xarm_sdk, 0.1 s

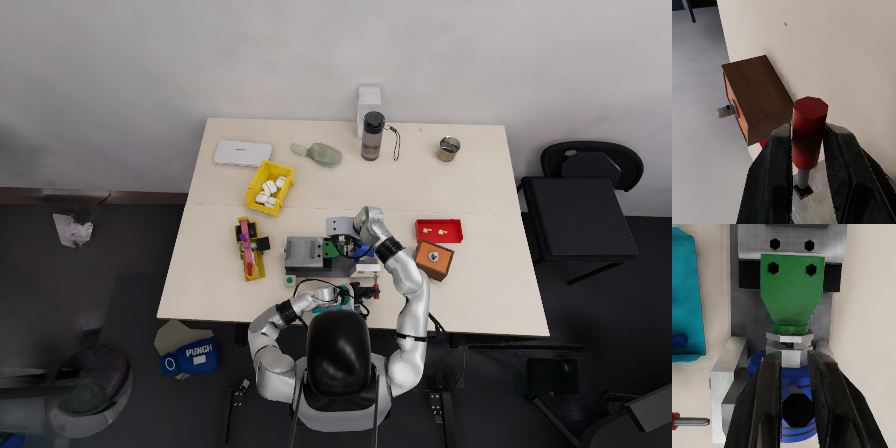R 361 -31 148, 2 35 -93, 100 -2 1, 15. L 224 -111 70, 14 -86 -49, 3 50 -86, 17. Camera 2 0 1058, 41 0 -91, -4 -100 -2
right.set_servo_cartesian([361.3, -30.7, 148.5, 179.1, -20.8, 89.3])
right.set_gripper_position(156)
left.set_servo_cartesian([224.2, -111.3, 70.2, -119.7, 5.3, -174.0])
left.set_gripper_position(175)

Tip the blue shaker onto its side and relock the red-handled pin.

right.set_servo_cartesian([362.1, -34.9, 142.0, 179.6, -19.4, 87.7])
right.set_gripper_position(0)
left.set_servo_cartesian([224.5, -111.4, 70.6, -119.7, 5.4, -174.1])
left.set_gripper_position(51)
